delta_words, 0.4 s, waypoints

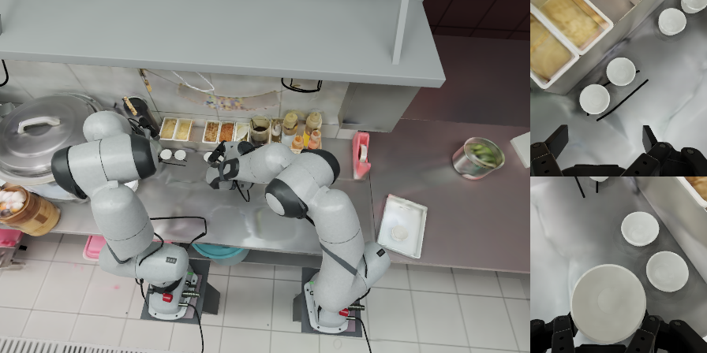R -181 1185 648, -36 91 22, 53 1 85, 65. L -486 1119 706, 23 95 19, 64 0 -77, 88. Camera 1221, 1 88 47, 100 -2 0

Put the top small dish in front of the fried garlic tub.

R right 1 up 1 tipaway 0 open 24 L right 0 tipaway 0
